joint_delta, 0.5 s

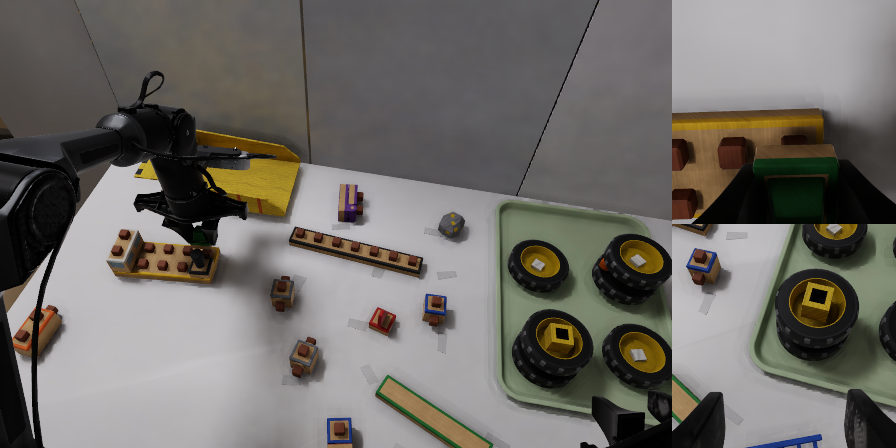R joints 22 36 -27 -7 40 7, 197 -242 217, 68 22 -70, 31 -95 0, 51. L joints 0 119 -82 0 56 -7, 400 304 61, 1 0 -100, 12 -99 0, 31. Camera -20 -9 693, 61 14 -78, 22 -97 0

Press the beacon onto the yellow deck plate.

L497519510500479491469
